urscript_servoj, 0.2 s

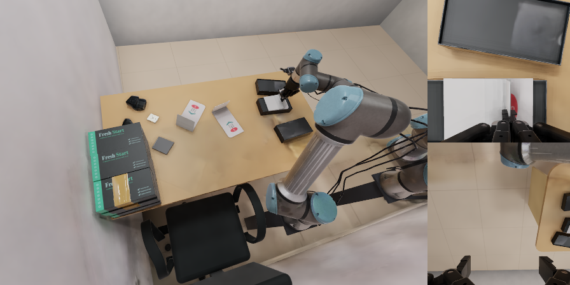R joints 1 -131 77 -37 -61 -88, 262 -358 578, 49 0 -87, 0 100 0, 88. L joints 63 -64 97 -122 -90 -205, 611 143 78, 0 0 -100, -4 -100 0, 3. Camera 30 834 949, 39 -22 -89, -25 -96 12
servoj([0.0145, -2.2832, 1.3436, -0.6468, -1.0660, -1.5423]) # right
rq_move(0) # right
servoj([1.0961, -1.1195, 1.6847, -2.1369, -1.5685, -3.5752]) # left
rq_move(247) # left

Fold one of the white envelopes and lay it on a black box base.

servoj([1.0954, -1.1179, 1.6837, -2.1383, -1.5690, -3.5759]) # left
rq_move(246) # left
